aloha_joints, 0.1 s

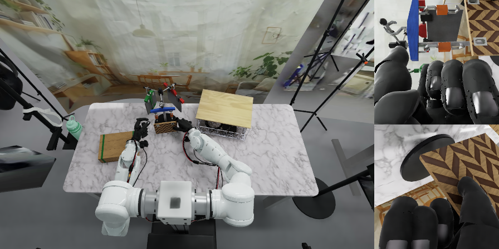R joints -52 -73 26 -61 -11 0 -14, 562 64 123, 6 97 -25, -99 8 6, 7, tips 9 -133 189, 20 -140 179, 11 -119 113, 15 -111 103, 21 -115 96. L joints 103 -75 -91 -112 -13 15 4, 498 201 275, 59 -74 31, 76 38 -53, 35, tips -32 135 201, -24 168 202, -11 118 119, -7 115 105, 2 117 92. Camera -141 -50 1289, 52 2 -85, 2 -100 -1
[1.795, -1.313, -1.585, -1.962, -0.221, 0.261, 0.071, 0.38, -0.032, 0.135, 0.201, -0.024, 0.168, 0.202, -0.011, 0.118, 0.119, -0.007, 0.115, 0.105, 0.002, 0.117, 0.092, -0.915, -1.274, 0.458, -1.063, -0.195, 0.004, -0.239, 0.08, 0.009, -0.133, 0.189, 0.020, -0.140, 0.179, 0.011, -0.119, 0.113, 0.015, -0.111, 0.103, 0.021, -0.115, 0.096]

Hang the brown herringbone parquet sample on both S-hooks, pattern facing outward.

[1.795, -1.313, -1.585, -1.962, -0.221, 0.261, 0.071, 0.41, -0.032, 0.135, 0.201, -0.024, 0.168, 0.202, -0.011, 0.118, 0.119, -0.007, 0.115, 0.105, 0.002, 0.117, 0.092, -0.916, -1.277, 0.458, -1.063, -0.194, 0.003, -0.240, 0.00, 0.009, -0.133, 0.189, 0.020, -0.140, 0.179, 0.011, -0.119, 0.113, 0.015, -0.111, 0.103, 0.021, -0.115, 0.096]
